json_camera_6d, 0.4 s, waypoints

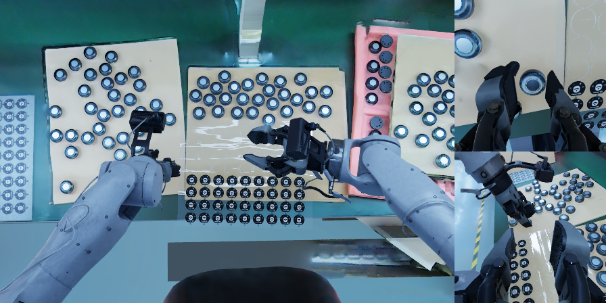R 43 -10 1139, -98 -15 12, 18 -92 36, 40. L -136 28 1278, 12 -12 99, 99 6 -12, 26. Camera 1292, 0 -20 -98
{"right": {"position": [0.043, -0.010, 1.139], "rotation": [-0.061, -0.371, -0.926, 0.180, -0.917, 0.356], "gripper": 0.040}, "left": {"position": [-0.136, 0.028, 1.278], "rotation": [0.044, -0.992, -0.122, 0.991, 0.058, -0.118], "gripper": 0.026}}

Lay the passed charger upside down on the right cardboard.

{"right": {"position": [0.056, -0.007, 1.136], "rotation": [-0.062, -0.372, -0.926, 0.176, -0.918, 0.357], "gripper": 0.040}, "left": {"position": [-0.119, 0.009, 1.225], "rotation": [-0.107, -0.994, -0.021, 0.848, -0.080, -0.523], "gripper": 0.014}}
